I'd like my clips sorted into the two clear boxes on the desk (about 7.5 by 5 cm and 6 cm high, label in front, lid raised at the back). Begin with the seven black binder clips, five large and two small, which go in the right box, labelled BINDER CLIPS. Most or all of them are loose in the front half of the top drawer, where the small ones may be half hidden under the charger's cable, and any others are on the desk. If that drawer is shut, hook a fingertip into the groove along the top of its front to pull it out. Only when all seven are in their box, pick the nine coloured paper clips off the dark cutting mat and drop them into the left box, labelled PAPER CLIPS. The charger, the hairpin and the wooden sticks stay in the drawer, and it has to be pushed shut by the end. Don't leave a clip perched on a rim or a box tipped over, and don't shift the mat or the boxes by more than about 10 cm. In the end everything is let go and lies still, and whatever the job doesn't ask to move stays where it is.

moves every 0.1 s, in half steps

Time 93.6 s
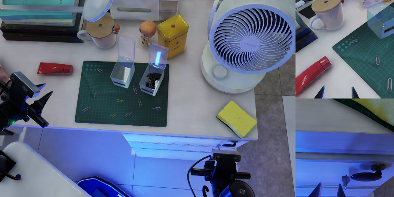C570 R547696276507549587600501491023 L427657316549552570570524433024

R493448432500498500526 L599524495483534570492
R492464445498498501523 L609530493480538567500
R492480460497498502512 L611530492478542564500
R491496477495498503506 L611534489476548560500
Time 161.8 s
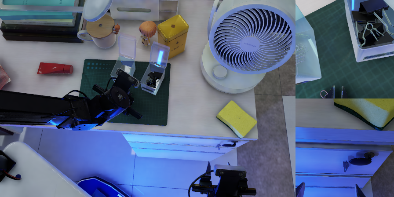C570 R545689267506550586600502492053 L479682320535573558578511439005

L507454510525556554500
L512454514526558548509
L513456515524558546509
L513458515524560546509
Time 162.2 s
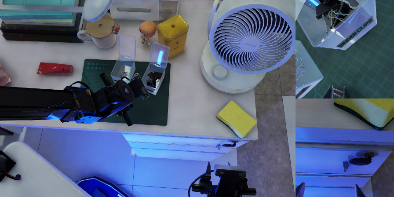C570 R545689267506550586600502492053 L478680320528581552539540417012

L516462516523562547505
L513468515520564547505
L513468515519564545500
L513466515518566541500
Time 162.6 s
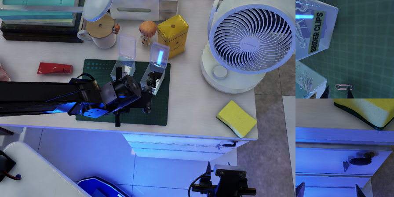C570 R545689267506550586600502492053 L478678319520587545485548414017

L515468514517566542500
L516468516515568540500
L515468514514568541500
L515470514513568540500
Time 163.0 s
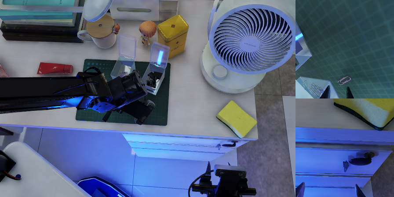C570 R545689267506550586600502492053 L477677319511591540436537433017

L516472516512568538500
L517480518509554528500
L519484516509540516500
L520482518509522503500
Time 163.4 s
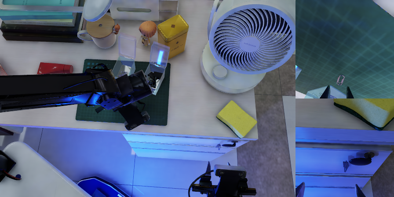C570 R545689267506550586600502492053 L477678319503593536411520458018

L521476520510508493500
L522472519509500489500
L522472519509498489500
L522472519511498488500
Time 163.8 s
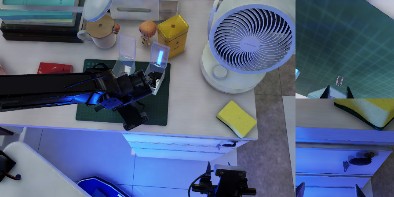C570 R545689267506550586600502492053 L477678319504593536410519460018

L522474519511498488500
L517478518510498490500
L511482512507498495500
L507488507
